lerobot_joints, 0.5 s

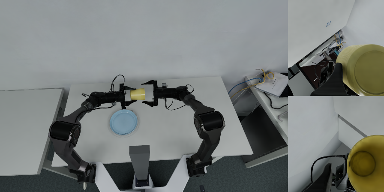R joints 11 100 -62 87 54 20, 375 -41 223, 31 89 -35, -77 1 -64, 96. L joints -16 100 -63 -87 48 -24, 370 21 220, 32 -87 -38, 77 1 63, 62. Camera -160 -26 998, 55 -1 -83, -5 -100 -2
{"right_j1.pos": 10.7, "right_j2.pos": 100.3, "right_j3.pos": -62.4, "right_j4.pos": 87.4, "right_j5.pos": 54.2, "right_j6.pos": 19.7, "right_grip.pos": 93, "left_j1.pos": -15.9, "left_j2.pos": 99.8, "left_j3.pos": -62.6, "left_j4.pos": -87.1, "left_j5.pos": 48.3, "left_j6.pos": -24.4, "left_grip.pos": 61}

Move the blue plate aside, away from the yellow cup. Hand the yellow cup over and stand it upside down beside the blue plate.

{"right_j1.pos": 6.2, "right_j2.pos": 97.1, "right_j3.pos": -60.0, "right_j4.pos": 84.0, "right_j5.pos": 58.1, "right_j6.pos": 20.0, "right_grip.pos": 94, "left_j1.pos": -15.9, "left_j2.pos": 99.2, "left_j3.pos": -62.5, "left_j4.pos": -88.0, "left_j5.pos": 49.4, "left_j6.pos": -23.1, "left_grip.pos": 54}
